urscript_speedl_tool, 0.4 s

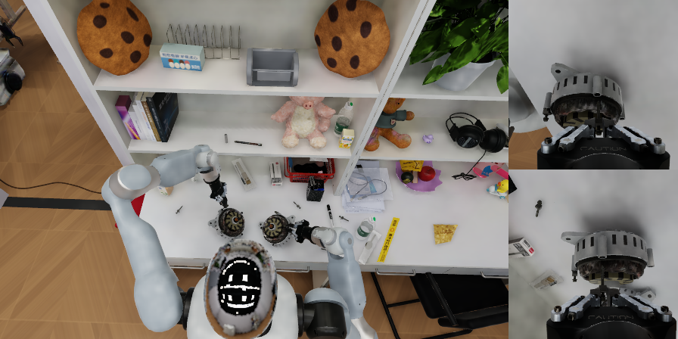R 150 1212 536, -52 70 49, -36 34 -87, 10. L -118 1215 639, 26 94 -22, 41 10 91, 10. Camera 1368, 1 82 57, 100 -1 0

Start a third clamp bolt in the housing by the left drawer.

speedl(in_tool([0.020, 0.000, 0.010, 0.00, 0.00, 0.00]), a=5) # right
rq_move(255) # right
speedl(in_tool([0.014, -0.002, 0.014, 0.00, 0.00, 0.00]), a=5) # left
rq_move(255) # left
